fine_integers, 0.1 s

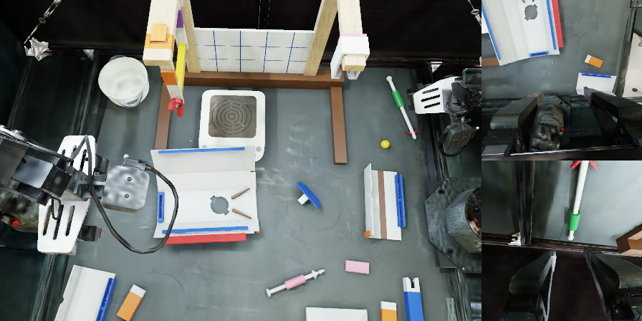R 298 -367 78, 50 14 -85, -30 95 -2, 37. L -60 240 279, -1 -15 -99, -100 0 1, 57. Camera -183 23 836, 36 2 -93, 5 -100 0
29835,-36735,7821,-4030,25623,820,3727,-5957,23958,27903,21370,-21374,1473,5730

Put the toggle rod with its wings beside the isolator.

29845,-37098,6222,-3786,25840,826,3610,-5946,23949,27915,21373,-21366,1476,5830
